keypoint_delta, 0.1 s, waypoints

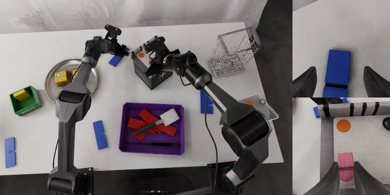R 15 712 442, -40 77 49, 78 0 63, 18. L -152 837 610, 28 79 55, 89 0 -46, 60. Camera 906, -2 93 38, 100 2 0

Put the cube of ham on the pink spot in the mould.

R493521508511507498501507490 L500499501505500497498501502
